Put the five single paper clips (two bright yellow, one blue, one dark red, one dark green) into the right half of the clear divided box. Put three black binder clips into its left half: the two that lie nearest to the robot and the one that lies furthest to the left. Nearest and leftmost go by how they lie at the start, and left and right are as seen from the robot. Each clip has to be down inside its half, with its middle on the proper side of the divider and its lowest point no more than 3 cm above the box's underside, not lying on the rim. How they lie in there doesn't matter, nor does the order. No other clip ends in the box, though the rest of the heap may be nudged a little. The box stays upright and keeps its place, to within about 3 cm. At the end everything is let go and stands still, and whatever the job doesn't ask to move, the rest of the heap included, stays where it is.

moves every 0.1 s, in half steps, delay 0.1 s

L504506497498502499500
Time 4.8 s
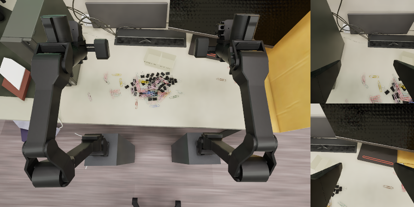C571 R558626355499565576600499501087 L441625351497565576600502503087

L508510493495502496500
L524536478484504492494
L539558466474504489494
L555584451463506489493
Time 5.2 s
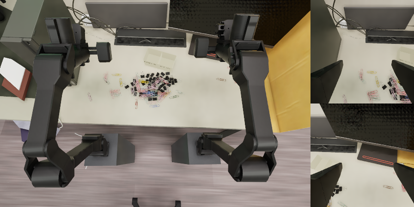C571 R558626355499565576600499502087 L444630348500571571600499501080

L566596443457506488494
L569604440454504489490
L569604440453504492500
L567602441453502497490
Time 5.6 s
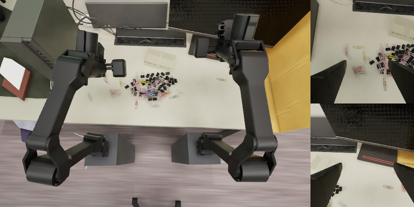C571 R558626355499565576600499502087 L457649336508588547600491499064

L568602440453502499500
L568602440455500505489
L569602440455500509500
L560590447461500512490
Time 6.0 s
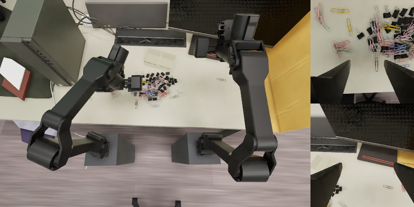C571 R558626355499566576600499502087 L470669324507598516600493500050

L551578456469500514500
L531548473482498509500
L518524486491500505500
L505508498
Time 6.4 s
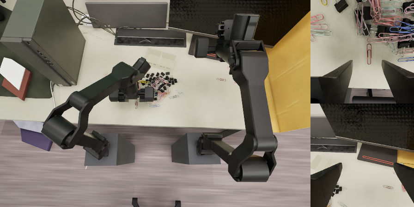C571 R558626355499566576600499502087 L478683316498600497600502502042

hold
hold
hold
hold
L503510499500496500473
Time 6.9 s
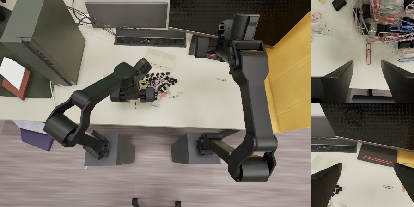C571 R558626355499566576600499502087 L479683316498600497600502501045

L506522501500492500473
L507534499500492500486
L507536499500494500508
L504530500
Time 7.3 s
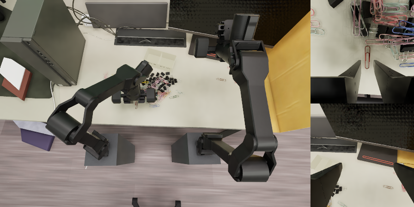C571 R558626355499566576600499502087 L480688316498600497600502505018

L502520501
L500514500
L500510500
L500506500500498500483
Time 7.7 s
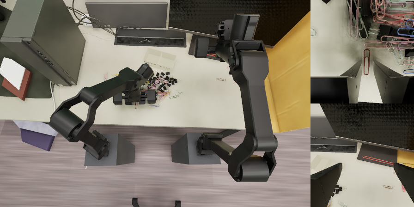C571 R558626355499566576600499502087 L480691316498600497600502506017

L498504499500498500483
L496500498502500501495
L496500498499500502495
L498488499499500502495
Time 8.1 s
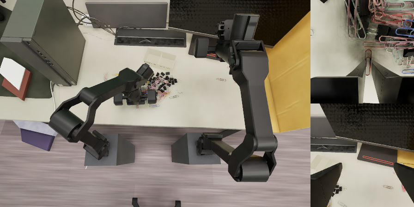C571 R558626355499566576600499502087 L481691316499600497600501506006

L500474500
L500462500
L500458500
L499474502
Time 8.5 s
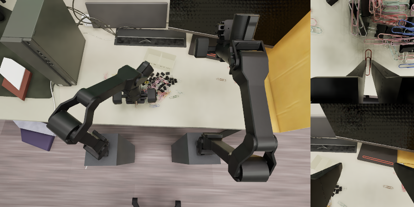C571 R558626355499566576600499502087 L480685316498600497600502506006

L500490500
hold
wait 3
L505492509
L510484516501502498495
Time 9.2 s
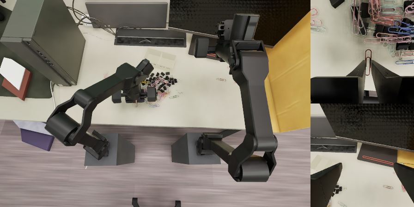C571 R558626355499566576600499502087 L481683316498600497600502507006

L533462547506508496495
L552444575509514495495
L570448599512520493495
L572466607512520493495
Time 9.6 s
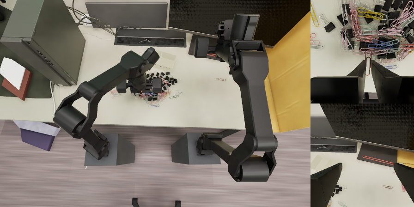C571 R558626355499566576600499502087 L490675330502600502600499498006

L576486613512522493495
L579496612512522495495
L577500611513522495495
L577500611514520494495
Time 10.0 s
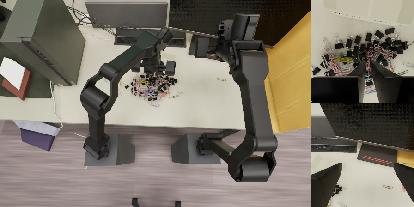C571 R558626355499566576600499502087 L506674352507599510598495483006

L570500601514520494495
L562502591516518495495
L540500560513512495495
L522502533509506495495
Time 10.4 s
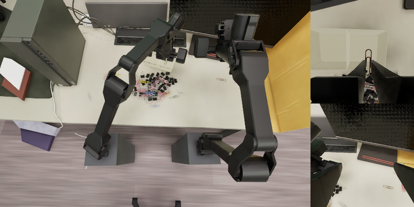C571 R558626355499566576600499502087 L518675370513597519595493471006

L505502512
L502500505
hold
hold
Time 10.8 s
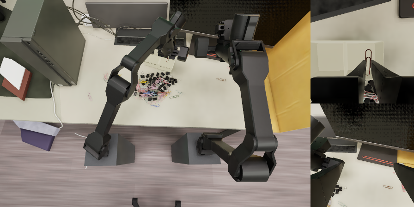C571 R558626355499566576600499502087 L519675372514597520595493470006

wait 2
L500508500
L502510501
L502532501496500503495
L504546502494500504495
L501556503
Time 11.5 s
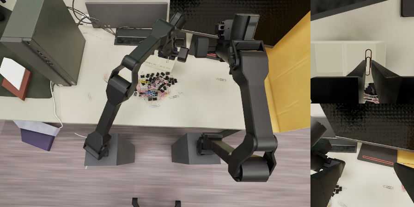C571 R558626355499566576600499502087 L519681372513597518595493470006

L501558498
L500540500500500500514
L500520500500500500512
L500506500500500500511
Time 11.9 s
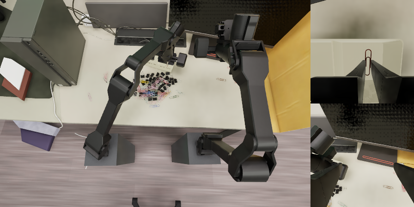C571 R558626355499566576600499502087 L519689372512598517595493470014

L500502500500500500495
L500500500500500500505
hold
hold
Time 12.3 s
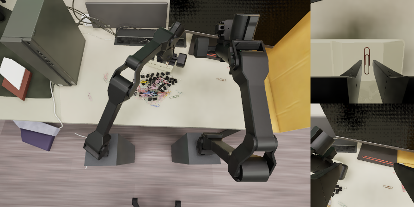C571 R558626355499566576600499502087 L519689372512598518595493470017

hold
L500490500
L500482500
L500454500503500499500
L500430500505500498500
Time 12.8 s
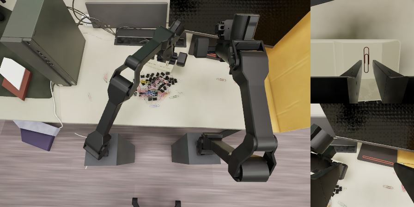C571 R558626355499566576600499502087 L519687372512598518595493470017

L482432496504510502500
L462448490501520507500
L425476481497540516500
L395494473495556524500
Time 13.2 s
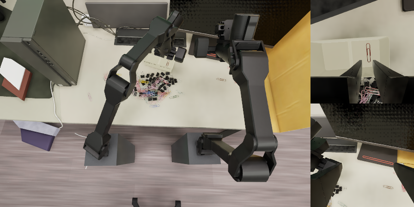C571 R558626355499566576600499502087 L514675371512598518592496461017

L379502470495566524507
L374500467496568522507
L371502468493570519507
L371504468491572518500
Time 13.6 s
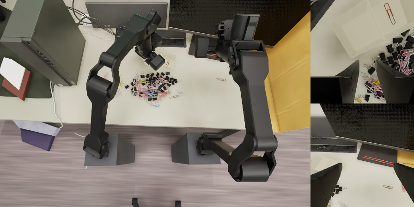C571 R558626355499566576600499502087 L487674364504600509561504421025

L373520469490570515506
L371534468489570513500
L385544470489564508505
L397546474489558504500
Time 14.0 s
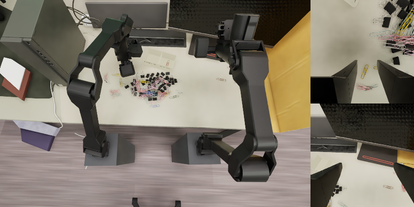C571 R558626355499566576600499502087 L465678358500600500522500402032

L436534484493538501500
L465520490497520501500
L490506497500506500500
hold
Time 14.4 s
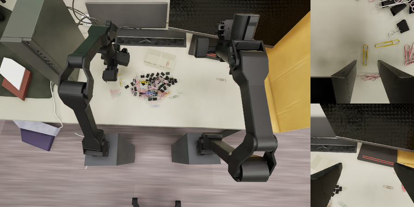C571 R558626355499566576600499502087 L453683355500600496499496400033

hold
hold
hold
L500510500499500502484
L499520502499498502484
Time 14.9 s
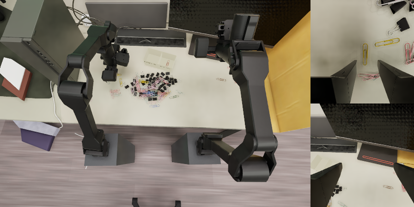C571 R558626355499566576600499502087 L452684355500600496498496400028

L499530502500498500495
L501534503500498500507
L499528502
L498520499
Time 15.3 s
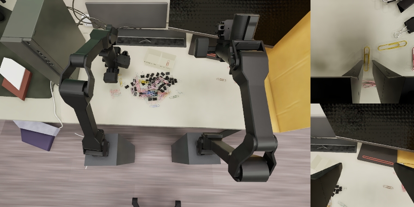C571 R558626355499566576600499502087 L453690356500600496499496400017

L500514500
L500512500
L500506500500500500483
L500502500500500500484
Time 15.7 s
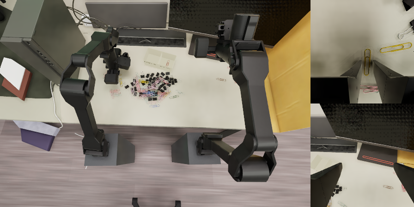C571 R558626355499566576600499502087 L453691356500600497499497400006

L499502497500500500495
L500500500500500500495
L499488497498500499495
L498474499
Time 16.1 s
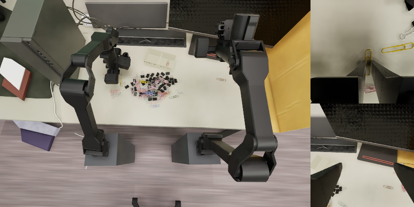C571 R558626355499566576600499502087 L453691356500600496499496400006

L500462500
L501454503
L501470503
L500488500
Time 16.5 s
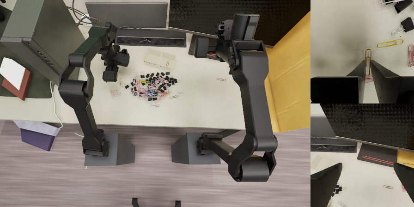C571 R558626355499566576600499502087 L452685356499600496500496400006

hold
hold
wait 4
L510494503
L518486504502498501495
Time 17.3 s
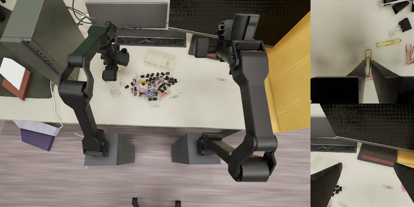C571 R558626355499566576600499502087 L453684356499600496499496400006

L556460517507494499495
L588442525510488498495
L617446533514486494495
L626466533512484493495
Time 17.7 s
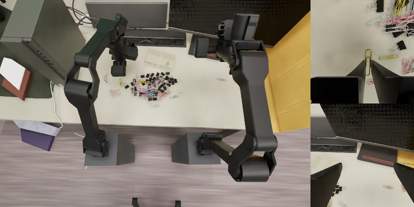C571 R558626355499566576600499502087 L465676360500600501505501400006

L632486536513482491495
L632496536514482489495
L631500538512484488495
L631500538511484487495
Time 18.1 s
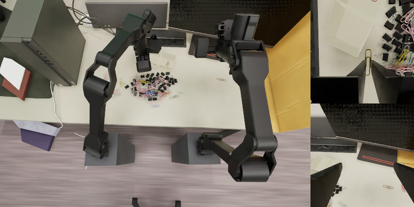C571 R558626355499566576600499502087 L495674368506599512518511402006

L624506534512484484495
L616514532513486482495
L581534522508490488495
L547548514503494495495
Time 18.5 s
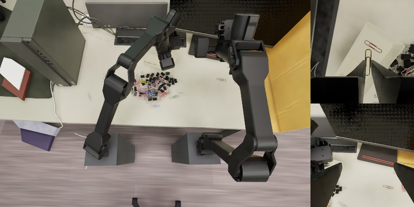C571 R558626355499566576600499502087 L515676373513597520528516405006

L516552508497496501495
L505550503495500502495
L499532502497500501514
L500518500500500500512
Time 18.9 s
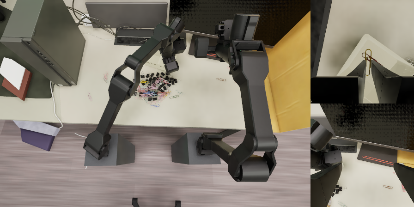C571 R558626355499566576600499502087 L519686374513597519530515406006

L500506500500500500511
L500500500500500500495
L501498498500500500505
hold
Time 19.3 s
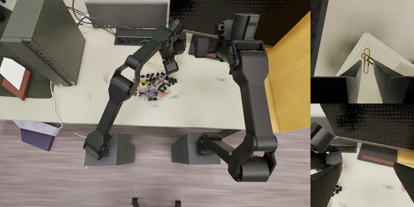C571 R558626355499566576600499502087 L519688374513597519530515406018

hold
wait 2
L500488500
L500480500
L497452501504498497500
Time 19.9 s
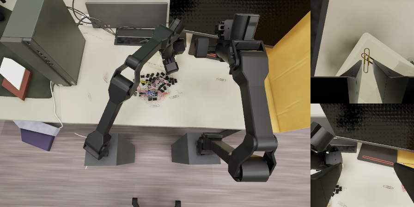C571 R558626355499566576600499502087 L519686374513597519530515406017

L496430498507498495500
L469442485497480496500
L443464472484462501500
L406488451476436499506
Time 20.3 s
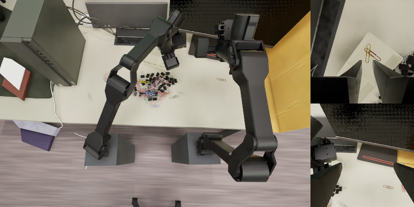C571 R558626355499566576600499502087 L514675372512598518542512410017

L381498437477420497506
L371500437479412497507
L370500434479412497500
L371514432480412499506
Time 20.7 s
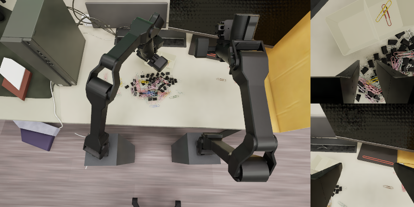C571 R558626355499566576600499502087 L489673359504600508585501447027

L369530431482412500500
L379548438484416501505
L388554443486422502500
L425542461490448502500
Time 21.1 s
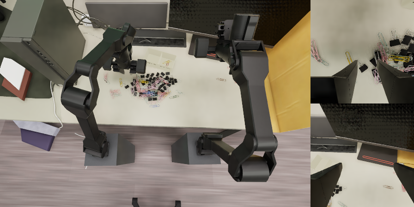C571 R558626355499566576600499502087 L467679348500600500600500497032

L460524478495472502500
L488508492498492499500
L495502497
hold
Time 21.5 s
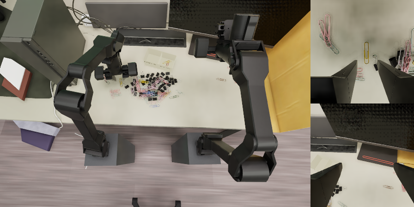C571 R558626355499566576600499502087 L459684344499600496599501515033

hold
hold
L502510501500496500485
L503522504500494500485
L501530503499494502495
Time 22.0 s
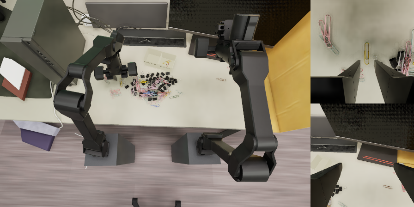C571 R558626355499566576600499502087 L459685344499600496599501517011

L501534503499494502506
L499528502
L499522502
L500514500
